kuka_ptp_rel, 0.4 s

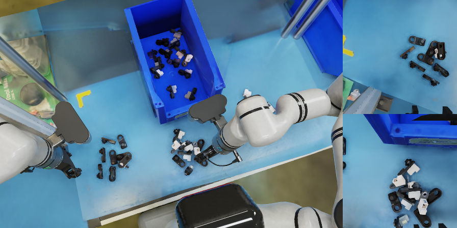R joints 57 84 -125 -119 -101 -91 259, 206 -77 77, -3 19 -98, 17 -97 -19, 33. L joints -48 -52 114 102 85 97 -157, 289 277 149, 0 0 -100, -95 -32 0, 44. Camera 134 53 908, 26 -8 -96, -30 -95 0

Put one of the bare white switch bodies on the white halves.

R: PTP_REL {A1 0.78, A2 2.46, A3 -3.67, A4 -2.95, A5 -7.80, A6 0.03, A7 5.98}
R: GRIP(27.6)
L: GRIP(44.6)
